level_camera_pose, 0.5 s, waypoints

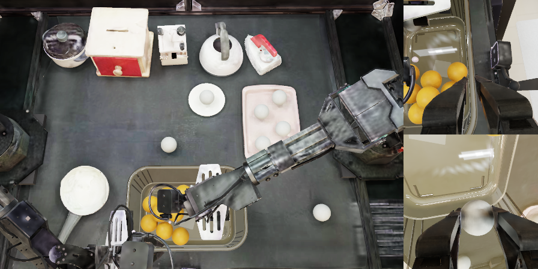R 55 803 142, 21 96 17, -2 -17 99, 32. L -77 741 34, 70 71 8, 2 9 -100, 7. Camera 867, 1 93 35, 100 -1 0
R514701285521596517498483599032 L481685258570571508502509400007

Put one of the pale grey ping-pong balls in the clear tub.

R514705285521596516498484599012 L481685258570571508502509400000
